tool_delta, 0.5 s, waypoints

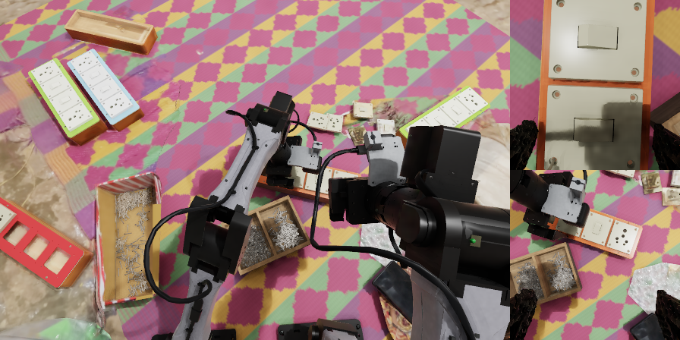R 183 468 142, -4 90 44, 100 1 7, 94. L 103 700 269, 43 90 -11, -23 -1 -97, 91. Camera 764, 0 93 36, 100 0 0

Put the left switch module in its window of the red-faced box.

R500500500 L498500503500499500501
